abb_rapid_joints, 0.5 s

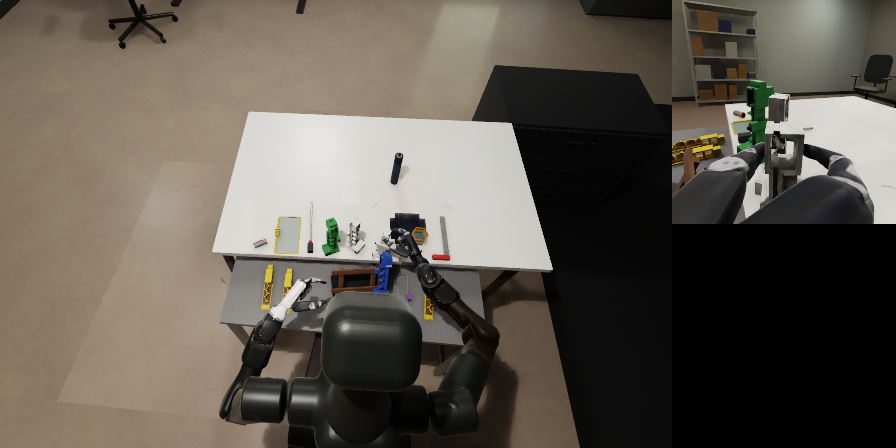R joints -45 -34 52 17 46 1 -20, 577 -103 144, 37 93 -1, 93 -37 4, 30, tips -10 84 173, -11 133 186, -17 88 124, -37 96 123, -56 103 119. L joints -1 24 -8 -25 -5 -4 -15, 333 106 190, 9 -99 -7, 88 5 48, 50, tips -11 86 166, -12 158 169, 6 108 114, 22 106 114, 43 109 112. Camera -90 49 1281, 53 3 -85, 6 -100 1
T_ROB_R: MoveAbsJ [-44.9,-34.5,52.3,16.5,46.4,1.1,-20.4], vmax, fine, tool0;
T_ROB_R: g_MoveTo 30.2;
T_ROB_R: Set_thumb [-9.8,84.4,173.3];
T_ROB_R: Set_index [-10.6,133.4,186.4];
T_ROB_R: Set_middle [-16.8,88.4,124.3];
T_ROB_R: Set_ring [-36.7,96.4,123.3];
T_ROB_R: Set_little [-56.1,102.9,119.4];
T_ROB_L: MoveAbsJ [-1.2,23.8,-7.6,-25.2,-4.5,-4.0,-14.9], vmax, fine, tool0;
T_ROB_L: g_MoveTo 49.8;
T_ROB_L: Set_thumb [-10.6,86.5,166.5];
T_ROB_L: Set_index [-12.3,157.6,169.3];
T_ROB_L: Set_middle [6.1,108.5,113.8];
T_ROB_L: Set_ring [22.4,106.3,113.7];
T_ROB_L: Set_little [42.8,108.7,112.5];

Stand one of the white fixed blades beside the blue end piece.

T_ROB_R: g_MoveTo 0.0;
T_ROB_R: Set_index [-10.6,133.3,186.3];
T_ROB_L: MoveAbsJ [-9.5,17.1,-13.5,-12.3,-14.0,-12.4,-20.2], vmax, fine, tool0;
T_ROB_L: g_MoveTo 55.5;
T_ROB_L: Set_thumb [-10.6,86.6,166.5];
